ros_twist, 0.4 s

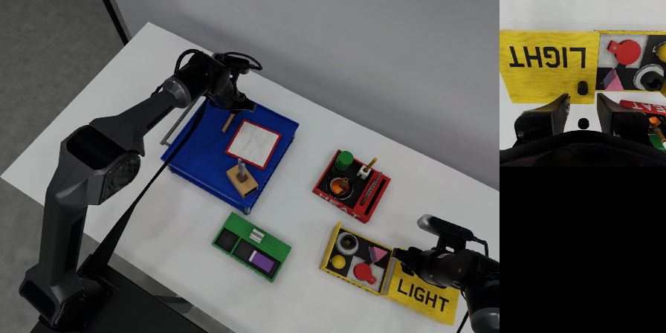R 419 -267 118, 18 2 -98, -13 99 0, 35. L 546 281 139, 34 4 -94, -14 99 -1, 27. Camera 167 1 835, 34 20 -92, 52 -86 0

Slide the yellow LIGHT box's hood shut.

right_twist: {linear: {x: 0.000, y: 0.002, z: -0.049}, angular: {x: 0.00, y: 0.00, z: -0.03}}
right_gripper: {position: 0.034}
left_twist: {linear: {x: 0.001, y: 0.001, z: 0.001}, angular: {x: 0.00, y: 0.00, z: 0.00}}
left_gripper: {position: 0.027}
